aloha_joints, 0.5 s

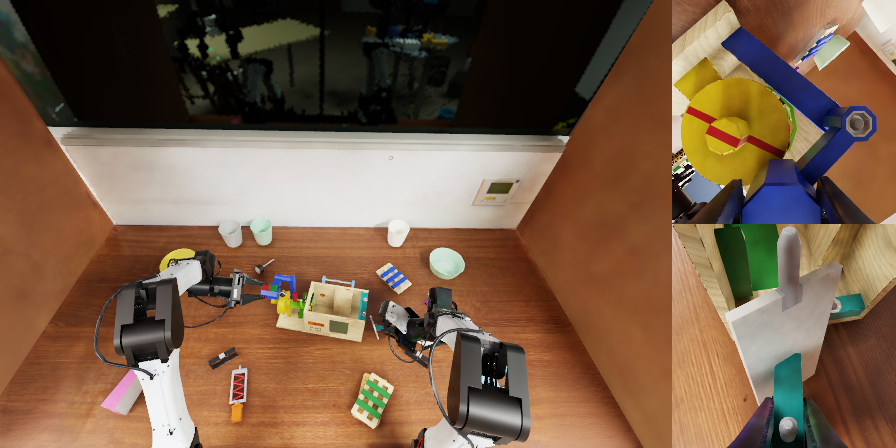R joints -13 95 45 -27 -43 -77, 313 -201 60, 31 63 -71, 92 -38 7, 12. L joints 8 126 86 -54 70 -42, 410 152 109, 11 -94 -33, 76 -13 64, 34. Camera -57 -32 886, 69 -3 -73, -1 -100 3
[0.140, 2.192, 1.502, -0.942, 1.222, -0.737, 0.36, -0.222, 1.657, 0.788, -0.468, -0.746, -1.348, 0.12]

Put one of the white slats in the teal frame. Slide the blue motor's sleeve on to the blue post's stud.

[0.134, 2.210, 1.545, -0.964, 1.232, -0.711, 0.00, -0.222, 1.657, 0.788, -0.468, -0.746, -1.348, 0.00]
